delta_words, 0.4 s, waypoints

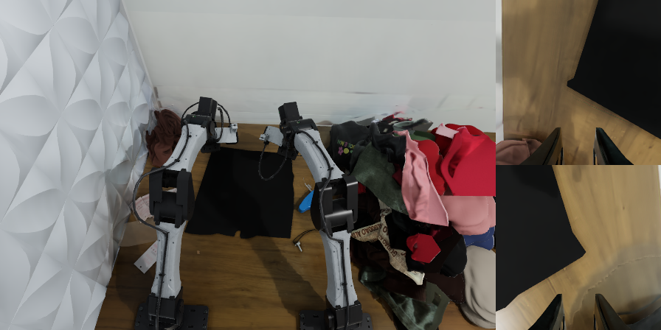R 154 832 649, 6 89 45, 35 -43 83, 22. L -124 837 678, 5 89 46, 15 45 -88, 23. Camera 932, 1 82 57, 100 -1 0

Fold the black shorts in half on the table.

R left 17 down 64 away 46 ccw 12 tipright 7 close 1 L right 20 down 58 away 47 tipaway 2 cw 14 tipleft 6 close 1
